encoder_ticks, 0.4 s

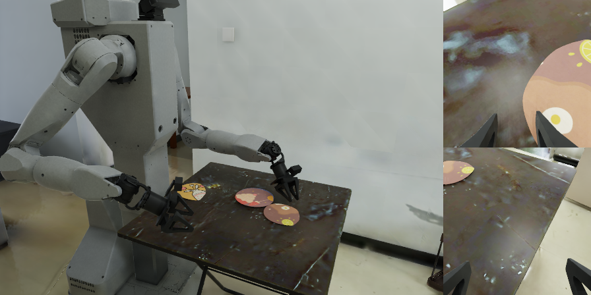R joints 38 -22 -21 123 -14 -28 32, 388 -354 133, 78 35 -52, 41 -91 0, 89. L joints 10 13 -18 -86 -8 42 32, 641 73 33, 55 -46 -70, -65 -76 -1, 35. Camera 766 -1130 677, -32 89 -34, 94 34 0
2479,1792,1809,3445,1893,1734,2417,89,2161,2193,1839,1069,1960,2520,2411,35

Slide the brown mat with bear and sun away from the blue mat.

2477,1790,1805,3445,1894,1729,2416,89,2144,2136,1875,1080,1949,2536,2372,34
